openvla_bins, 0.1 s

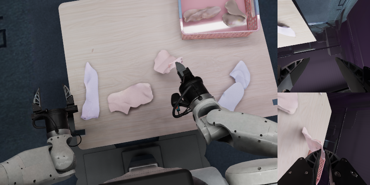R 138 -92 944, -36 -74 57, -30 -48 -82, 9. L -299 -13 958, -28 -89 37, -95 20 -23, 75. Camera 1077, 0 -15 -99

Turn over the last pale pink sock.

129 128 129 127 128 129 0 128 128 128 128 128 128 244
